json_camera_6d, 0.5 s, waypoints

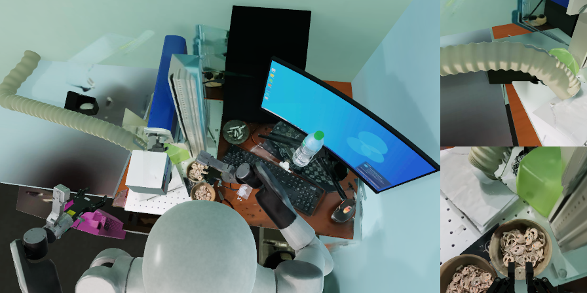R -59 106 1171, -63 2 78, 39 -86 34, 13. L -464 179 1088, 35 -45 82, 90 39 -16, 69. Camera 1204, 1 -37 -93
{"right": {"position": [-0.059, 0.106, 1.171], "rotation": [-0.671, -0.514, -0.534, 0.389, -0.857, 0.337], "gripper": 0.013}, "left": {"position": [-0.464, 0.179, 1.088], "rotation": [0.251, -0.800, -0.545, 0.904, 0.395, -0.164], "gripper": 0.069}}

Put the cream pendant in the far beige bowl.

{"right": {"position": [-0.081, 0.098, 1.184], "rotation": [-0.645, -0.522, -0.559, 0.394, -0.853, 0.343], "gripper": 0.006}, "left": {"position": [-0.464, 0.179, 1.088], "rotation": [0.251, -0.800, -0.545, 0.904, 0.395, -0.164], "gripper": 0.069}}
